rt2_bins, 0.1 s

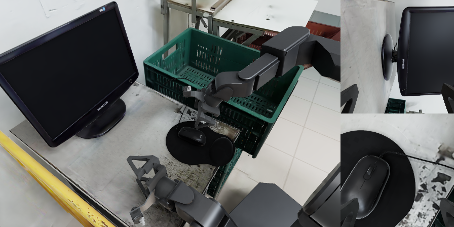R 445 87 71, 30 29 -91, 72 -69 2, 94. L 386 390 113, 96 24 -17, 16 4 99, 99. Camera 101 502 677, 51 -43 -75, -64 -77 0

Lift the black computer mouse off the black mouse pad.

0 125 130 128 125 130 114 16 128 128 128 128 128 128 1
